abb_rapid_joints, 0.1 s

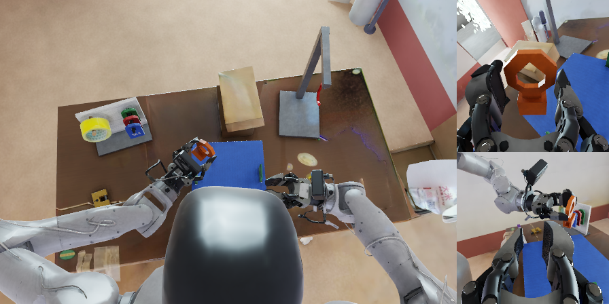R joints -59 -28 43 -102 -42 -57 -29, 332 -94 318, 2 97 24, 100 0 -9, 24. L joints 40 -28 -8 -126 55 35 1, 432 90 281, 83 -55 -6, -53 -76 -37, 60. Camera 74 -3 1224, 35 2 -93, 10 -99 1
T_ROB_R: MoveAbsJ [-59.2,-28.2,42.9,-102.2,-42.3,-56.9,-28.7], vmax, fine, tool0;
T_ROB_R: g_MoveTo 24.1;
T_ROB_L: MoveAbsJ [39.7,-27.7,-8.1,-125.6,55.2,35.1,1.3], vmax, fine, tool0;
T_ROB_L: g_MoveTo 60.2;

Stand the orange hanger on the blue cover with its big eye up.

T_ROB_R: g_MoveTo 24.8;
T_ROB_L: MoveAbsJ [44.2,-36.3,-6.8,-124.1,58.0,47.1,2.3], vmax, fine, tool0;
T_ROB_L: g_MoveTo 19.8;
